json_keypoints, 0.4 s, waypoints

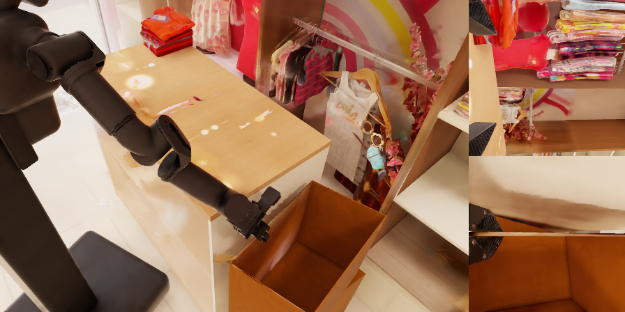R 204 -722 384, 40 -8 -91, -20 -98 0, 4. L 448 381 721, 62 -76 20, -77 -64 0, 103. Camera -455 -975 1457, 62 36 -70, 51 -86 2
{"right": {"points": [155.1, -711.7, 493.5, 206.1, -710.1, 384.2, 201.2, -733.7, 384.3]}, "left": {"points": [372.8, 471.8, 697.1, 400.2, 342.0, 721.2, 495.1, 420.2, 720.7]}}

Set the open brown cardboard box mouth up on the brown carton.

{"right": {"points": [155.7, -713.5, 496.1, 206.2, -714.1, 386.8, 202.2, -733.7, 386.9]}, "left": {"points": [372.8, 471.7, 697.3, 400.4, 342.0, 721.1, 494.9, 419.9, 720.7]}}
